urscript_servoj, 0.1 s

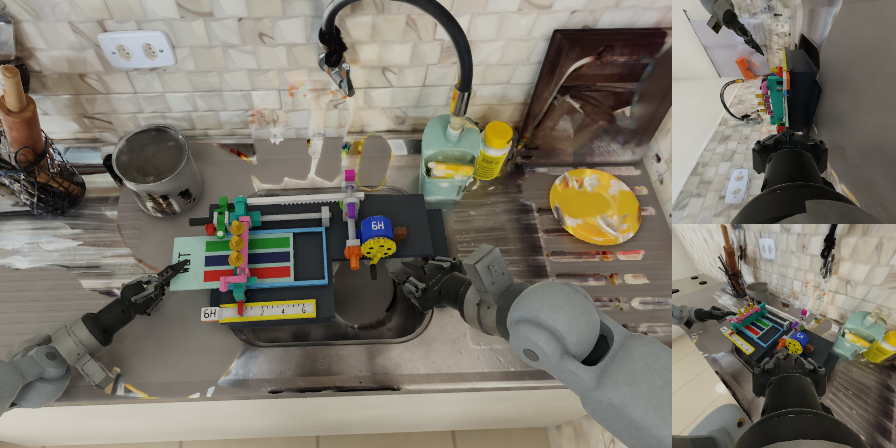R joints 43 9 -80 127 97 -42 7, 465 -177 176, 56 46 -68, 62 -78 -1, 26. L joints -25 -26 120 -92 17 -8 -58, 534 202 73, 65 -76 0, 2 2 -100, 4. Camera 126 -62 952, 48 -2 -88, -4 -100 0
servoj([0.7505, 0.1651, -1.3914, 2.2114, 1.6903, -0.7244, 0.1142]) # right
rq_move(191) # right
servoj([-0.4428, -0.4524, 2.1026, -1.6056, 0.3036, -0.1463, -1.0116]) # left
rq_move(244) # left

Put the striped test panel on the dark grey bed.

servoj([-0.4409, -0.4600, 2.1000, -1.6171, 0.3004, -0.1356, -1.0066]) # left
rq_move(255) # left
